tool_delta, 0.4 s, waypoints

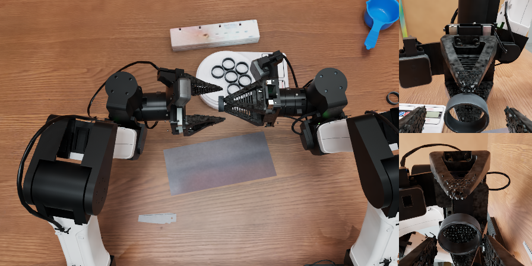R 43 732 318, -100 0 -3, 0 100 -1, 31. L 21 735 319, 100 0 3, 3 -1 -100, 59. Camera 901, -1 94 33, 100 1 0

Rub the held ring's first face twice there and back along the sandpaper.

R500500500500500500469 L500501500499499499441
